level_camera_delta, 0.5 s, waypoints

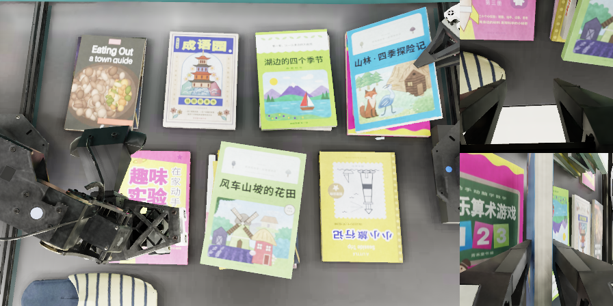R 346 705 350, -74 42 -52, -50 -87 1, 13. L -127 597 36, 14 99 1, 99 -14 7, 37. Camera 809, -2 97 25, 100 2 0

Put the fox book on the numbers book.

R504506506501502500487 L497496500500500499499
